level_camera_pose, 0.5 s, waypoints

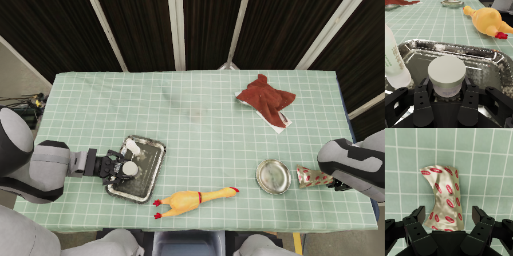R 496 769 129, 0 100 -8, 2 -8 -100, 73. L -253 825 156, 87 50 1, 0 0 -100, 44. Camera 848, 0 93 37, 100 0 0
R624692282500600492502492400073 L437706289587550501500500400044

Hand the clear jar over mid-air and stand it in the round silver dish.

R601685286488599494501494400073 L440686287587550501501500400004
